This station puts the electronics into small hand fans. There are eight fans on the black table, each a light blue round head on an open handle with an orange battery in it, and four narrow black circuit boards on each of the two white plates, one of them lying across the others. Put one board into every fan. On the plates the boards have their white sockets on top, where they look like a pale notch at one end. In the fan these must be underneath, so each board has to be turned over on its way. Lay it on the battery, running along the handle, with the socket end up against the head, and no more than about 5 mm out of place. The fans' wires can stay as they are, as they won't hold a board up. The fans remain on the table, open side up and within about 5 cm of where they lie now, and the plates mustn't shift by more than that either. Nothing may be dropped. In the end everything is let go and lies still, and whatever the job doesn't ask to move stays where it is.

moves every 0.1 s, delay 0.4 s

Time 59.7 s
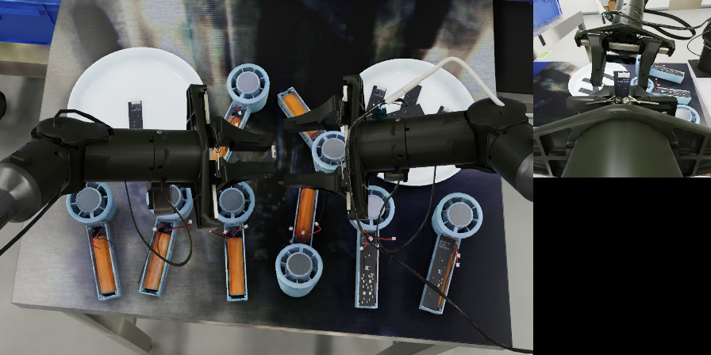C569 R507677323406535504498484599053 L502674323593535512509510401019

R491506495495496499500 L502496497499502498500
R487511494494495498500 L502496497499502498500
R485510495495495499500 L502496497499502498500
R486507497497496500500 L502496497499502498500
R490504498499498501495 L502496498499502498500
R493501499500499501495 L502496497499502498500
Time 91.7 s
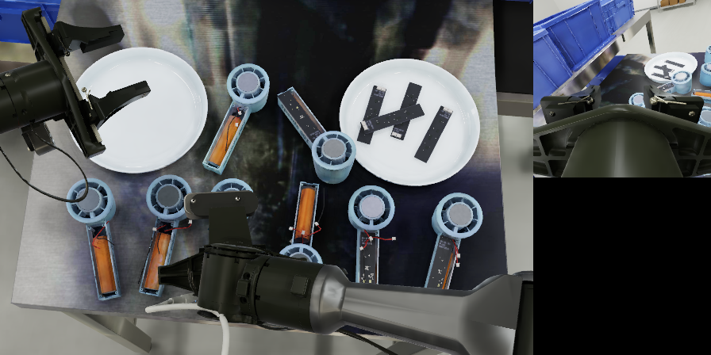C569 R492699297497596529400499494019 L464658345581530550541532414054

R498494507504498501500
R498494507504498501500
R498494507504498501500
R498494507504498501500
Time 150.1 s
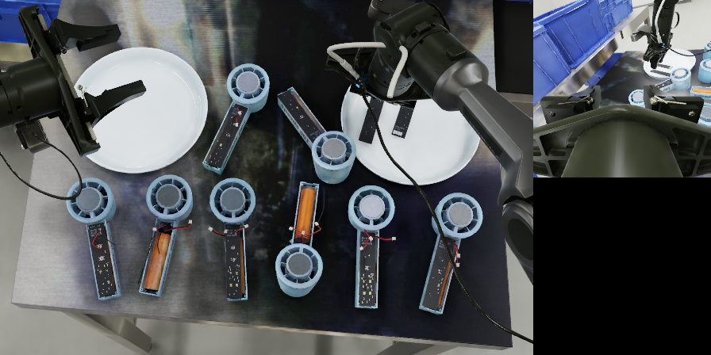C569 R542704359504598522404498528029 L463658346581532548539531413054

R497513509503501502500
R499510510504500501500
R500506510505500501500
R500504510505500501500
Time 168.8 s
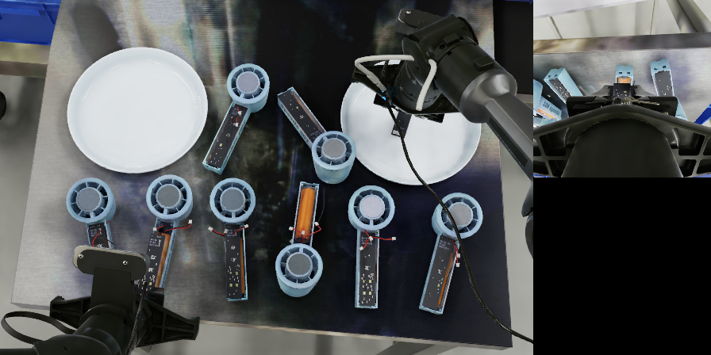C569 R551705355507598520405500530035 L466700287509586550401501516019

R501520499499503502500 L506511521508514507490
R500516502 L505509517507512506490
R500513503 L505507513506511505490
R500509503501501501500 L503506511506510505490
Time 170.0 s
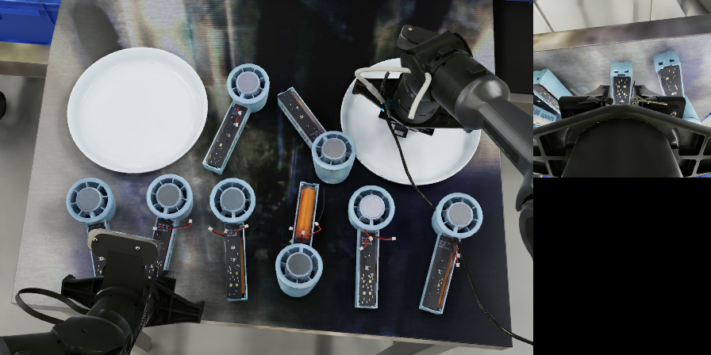C569 R552713353507598517407501536019 L466706294508584553402497520030

R500507502 L505477503507509503500
R500507501 L505479503507509504500
R500507501 L504484504507508504500
R500507501 L504490507507508504500
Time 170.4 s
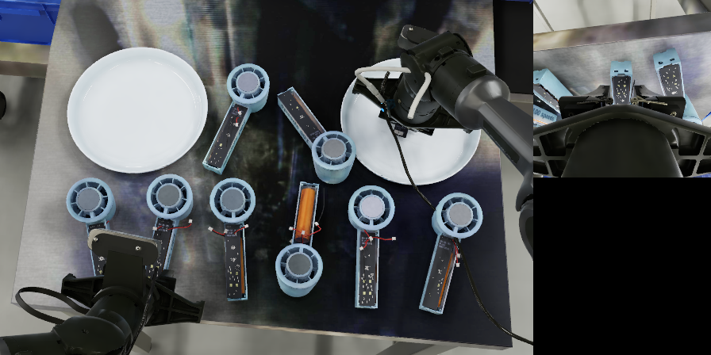C569 R552713353507598517407500536019 L466706295508584554402496520030

R500507501 L504493509507508504500
R500507502 L505494510507509504500
R500506501 L505495510507509504500
R500506501 L505495511508509503500
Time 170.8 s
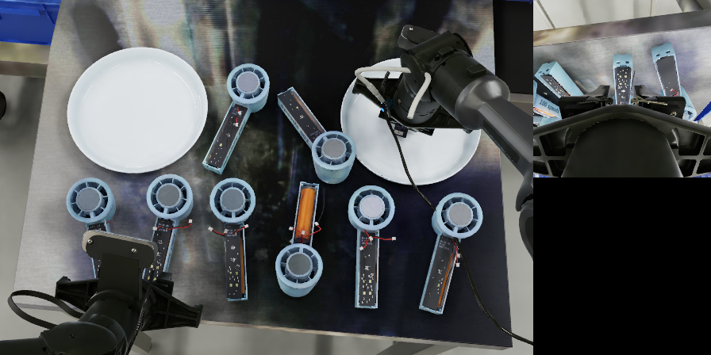C569 R552713353507598517407500537019 L466701293509584554402497520030

R500506501 L505495511508508503500
R500507501 L505495511508508503500
R500507501 L505496511508508504500
R500506501 L505496511508508504500
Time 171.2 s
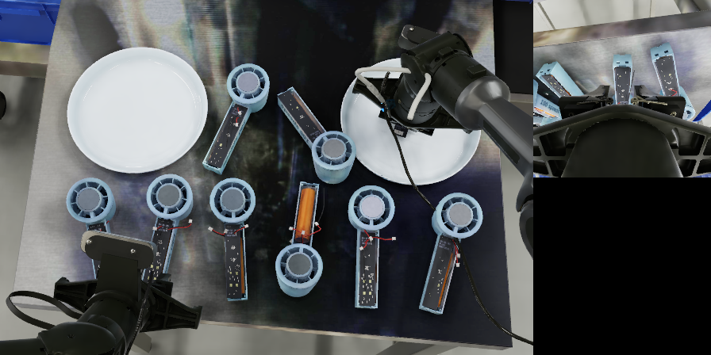C569 R552713353507598517407500537019 L466700292508584553402497521030

R500506501 L505496511508508504500
R501506501 L505496511508509503500
R500506501 L506496511508509503500
R500506501 L505496510507508503500
R500506501 L505497509507508503500
R500506501 L505497509506508503500
R500506501 L505497509506507503500
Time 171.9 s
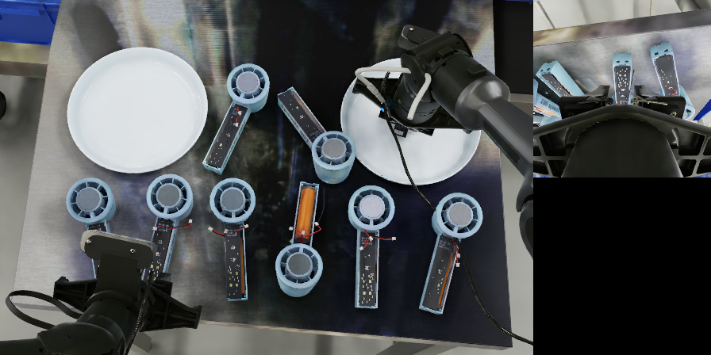C569 R552713353507598517407500537019 L466700293509584554402497521030

R500507501 L505497509507508503500
R500506501 L505497509506507503500
R500506501 L505497509506507503500
R500506501 L505497509506507503500
R500507501 L505497509506507503500
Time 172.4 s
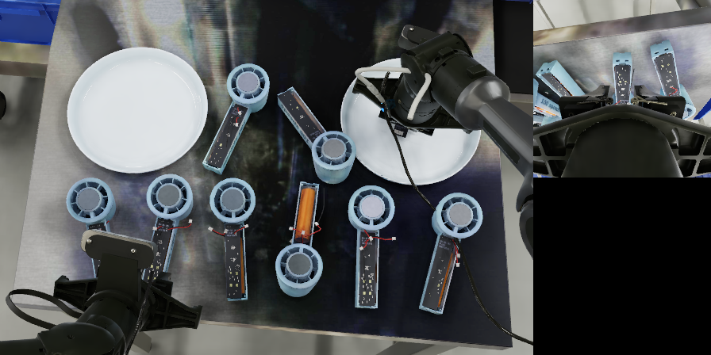C569 R552713353507598517407500537019 L466700293509583554402496522030

R500506501 L505497510507507503500
R500506501 L505497509507507503500
R500507501 L505497509506507503500
R500506501 L504497509506507503500
R500506501 L504497510506507503500
R500497502501500501507 L502498510503503504500
R500487503502501501500 L500499510499498504500
R495476499501502505500 L501499507489487501525
R490466495501504509500 L500499505480478499525
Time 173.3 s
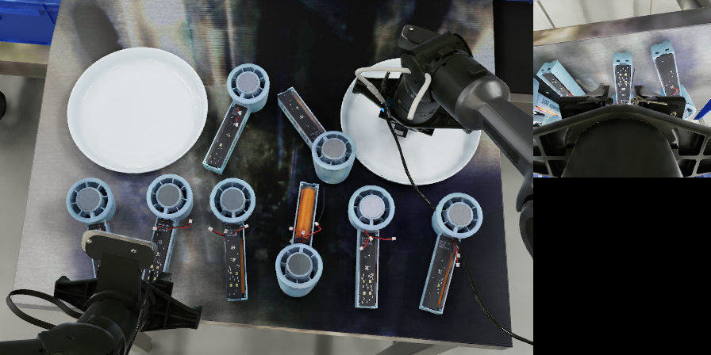C569 R552713353507598517407500537019 L466700293509583554402497522030

R475456485499508520500 L505501499473474494512
R464452478497512529500 L510504494469473491500
R448447471494515540500 L517507490467473487500
R437444467492516546500 L522508488466473484500
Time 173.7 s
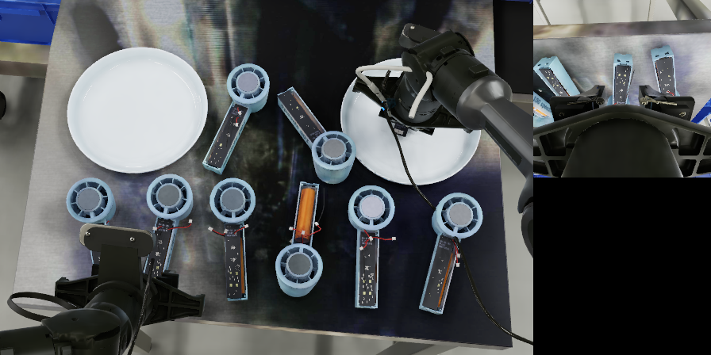C569 R552712353507598517407500537019 L466700293505587549401498513042

R427447464488516550500 L528506491467472481500
R422449464485516552500 L532504495468470479500
R426454464478517551500 L537496506471469475500
R432457466473518550500 L540489514473469473500
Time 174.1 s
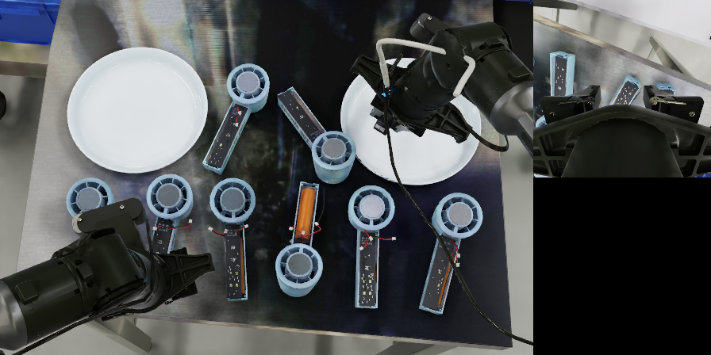C569 R540697345478596515419473551019 L470700289505600509405507469054

R443461467466518546500 L541479528477469470500
R452464467461518544500 L540472537480470469500
R463466474462516539500 L534464550484470467500
R471466479463515536500 L529459559487470466500
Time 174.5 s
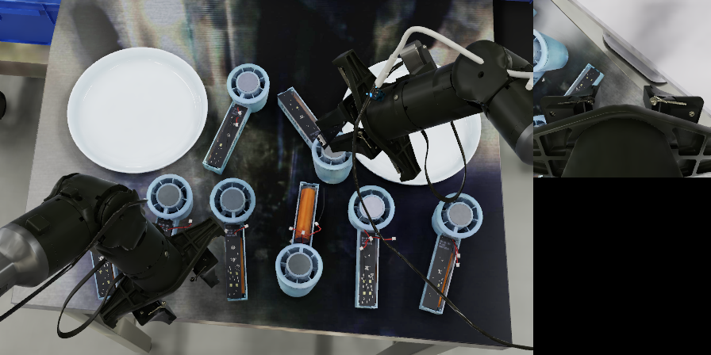C569 R518684333435576508452451573019 L481700288533592478426510433054

R480469488473511529500 L519458562491472468500
R486473492480508523500 L511459561495474470500
R489476495488504517500 L503469547498481478500
R491477496493501514500 L500477534500487484500
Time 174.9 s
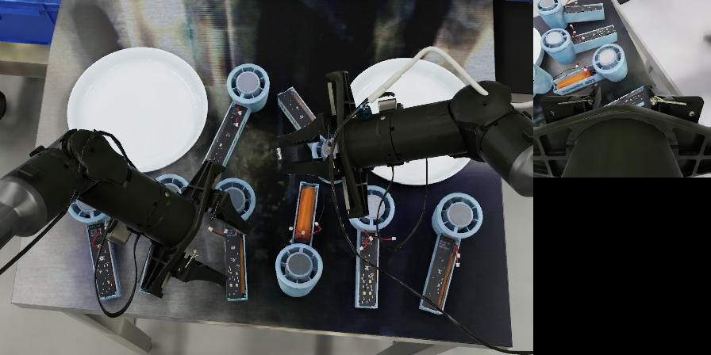C569 R505679323412548503487471595019 L493691302570568479460512409054

R492478496496499512500 L500484516500494491500
R492479496496498511500 L501488504500498494500
R492479495497498511500 L501490498500500496500
R492479495497498511500 L501491497500501496500
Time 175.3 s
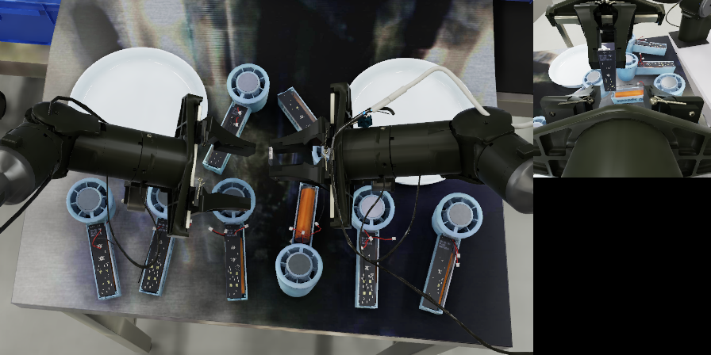C569 R502677321407536506501487599019 L496682321589546499492513401054

R493479496497498511500 L501492497500501496500
R493479496497498511500 L501492497500501496500
R492479495497498511500 L502492496500501497500
R493479496497498511500 L502491496500502497500
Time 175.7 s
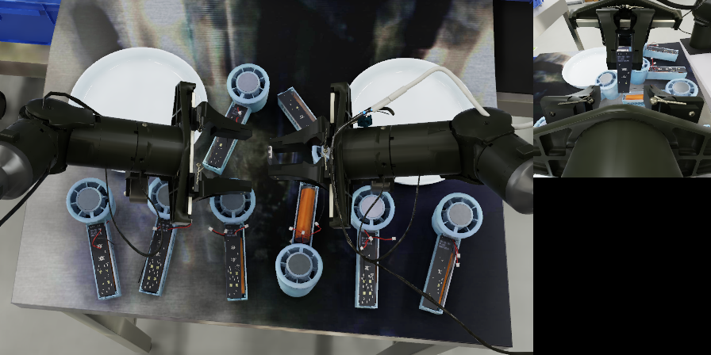C569 R502677321407536506502488599019 L496680325590543503498513401054

R493480496497498511500 L502491496500502497500
R493480496497499511500 L501492496500501497500
R493480496497499511500 L501493495500502497500
R493480496497499511500 L501493494500502497500
R493479496497498510500 L501493494500502497500
R492479497497498510500 L501493494500502497500
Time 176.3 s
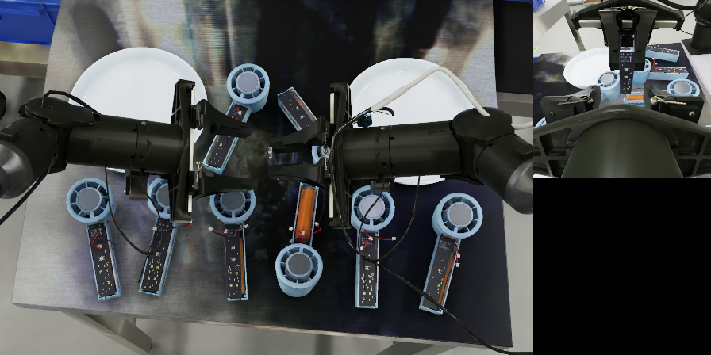C569 R502677321407535506502488599019 L496680325590542504498514401054

R493481497498499509500 L501493495500502497500
R494482498498499509500 L501493494500502497500
R494482498498499509500 L501494495500501497500
R494483498498499509500 L501494496
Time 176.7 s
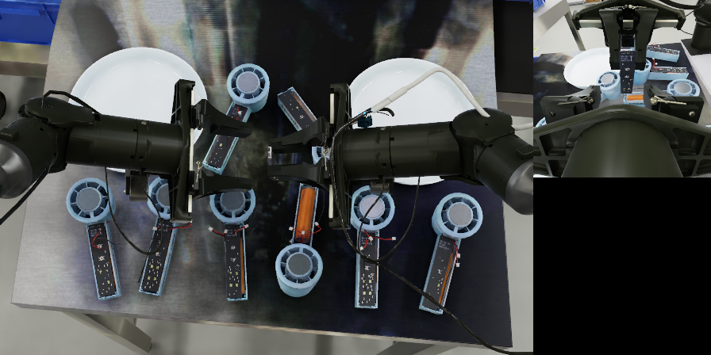C569 R502676321406534506502489599019 L496680325590542504498514401054

R494483498498499508500 L501494496
R494483498498499508500 L501494496
R494484498498499508500 L501495496
R494484498498499508500 L501495496
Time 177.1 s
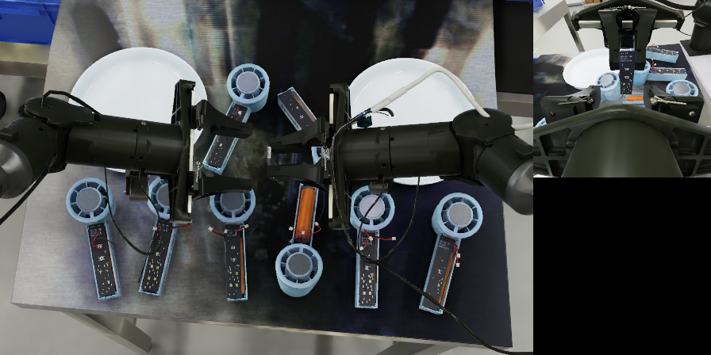C569 R502676321406534506502489599019 L496680325591542503497513401054

R494484498498499508500 L501495496
R494484498498499508500 L501495496
R494483498498499508500 L501495496
R495486498499499507500 L501496496
R497490499499499505500 L500496497
R498492500500499504500 L500497498
R498493500500499503500 L500497498
